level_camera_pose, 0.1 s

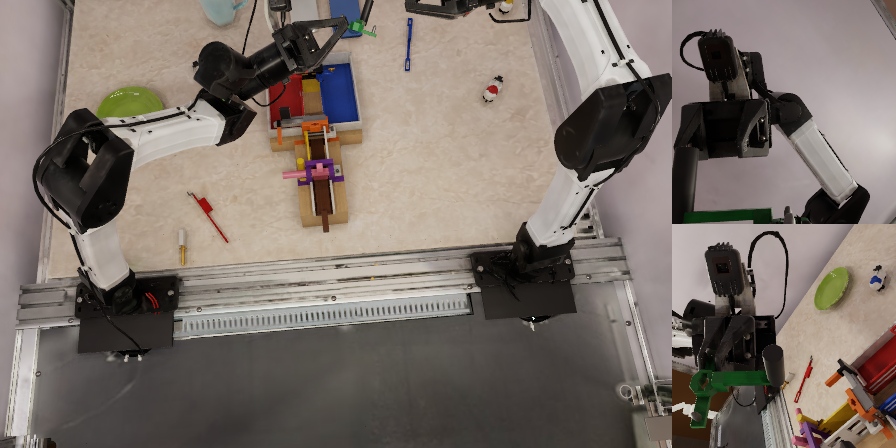R 121 588 535, -97 23 -9, 14 81 57, 49. L 3 571 478, 88 -38 29, -16 -80 -58, 10. Camera 912, 0 96 28, 100 0 0
R530647384403523491514581557049 L501643369588462529484420442010

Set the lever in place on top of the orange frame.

R530647384403524492515580558049 L501644370588463529485419443000
